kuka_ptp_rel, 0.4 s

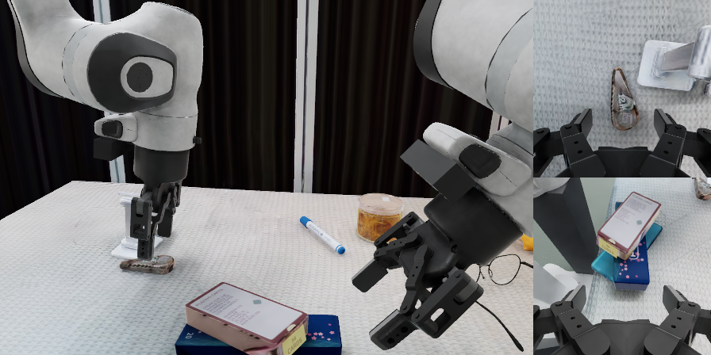R joints -6 -8 18 -170 76 134 162, 259 -90 77, -7 66 -75, 99 10 -1, 85. L joints -2 9 -5 -149 23 155 -162, 426 210 51, -1 15 -99, 100 0 -1, 68. Camera -101 -28 333, 94 12 -31, 13 -99 0

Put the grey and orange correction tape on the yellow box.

R: PTP_REL {A1 -0.06, A2 -0.06, A3 0.10, A4 0.03, A5 -0.04, A6 -0.04, A7 0.12}
R: GRIP(85.0)
L: PTP_REL {A1 0.01, A2 -0.03, A3 0.07, A4 -0.14, A5 0.62, A6 0.28, A7 -0.51}
